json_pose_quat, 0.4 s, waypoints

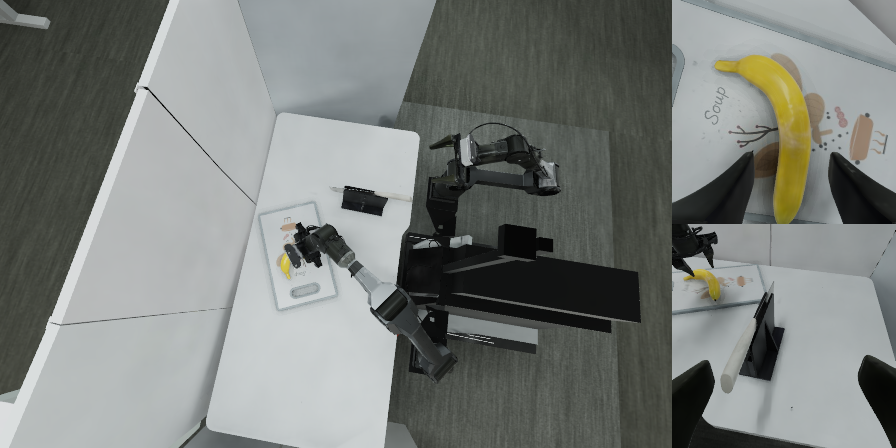R 103 -281 260, 87 14 -47, 18 -98 6, 100. L 474 26 95, 38 6 -92, 60 -78 19, 53. Camera 331 164 1142, 4 -23 -97, -98 -17 0
{"right": {"position": [0.103, -0.281, 0.260], "rotation": [0.022, -0.852, -0.096, -0.515], "gripper": 0.100}, "left": {"position": [0.474, 0.026, 0.095], "rotation": [0.035, 0.922, 0.333, 0.193], "gripper": 0.053}}

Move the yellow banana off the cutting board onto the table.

{"left": {"position": [0.496, 0.019, 0.034], "rotation": [0.035, 0.920, 0.337, 0.197], "gripper": 0.054}}
